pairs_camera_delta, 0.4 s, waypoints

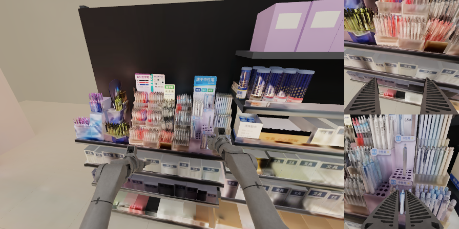R 246 146 894, 0 -6 100, 100 -1 0, 14. L -200 292 853, 1 24 97, 100 -1 -1, 119. Base. Camera 678, -1 -90 -44

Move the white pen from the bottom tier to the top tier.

R: position x=-20 y=+10 z=-13 rotation rx=-0.7 ry=-0.5 rz=-0.2 | L: position x=+0 y=+0 z=+0 | base forward=+0 left=+0 turn_left=+0.0
